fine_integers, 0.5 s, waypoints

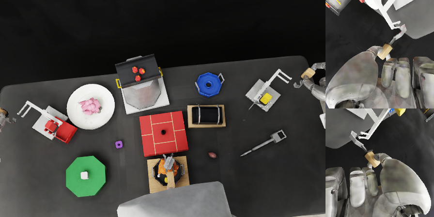R 518 -506 185, 66 42 -62, -55 83 -3, 15, tips -38 -83 195, -37 -105 194, -19 -77 100, 0 -79 94, 19 -84 81. L 542 470 201, 63 -47 -61, 58 82 -3, 15, tips -40 86 193, -39 109 194, -17 76 101, 2 78 95, 21 81 85. Camera 181 25 1073, 32 -5 -95, -16 -99 0
51782,-50628,18465,-6675,21574,2802,1496,-3833,-8338,19455,-3681,-10501,19409,-1923,-7654,9961,-44,-7869,9382,1911,-8402,8133,54165,46979,20126,6679,21569,-3662,1478,-3962,8636,19283,-3885,10891,19417,-1664,7623,10137,176,7796,9452,2142,8106,8496

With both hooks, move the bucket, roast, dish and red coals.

51975,-50533,14335,-6674,21571,2799,0,-3841,-8304,19478,-3669,-10469,19394,-1923,-7654,9961,-44,-7869,9382,1911,-8403,8133,54307,47061,14486,6610,21623,-3625,26,-3991,8589,19326,-3865,10835,19390,-1664,7623,10137,178,7792,9457,2142,8106,8496
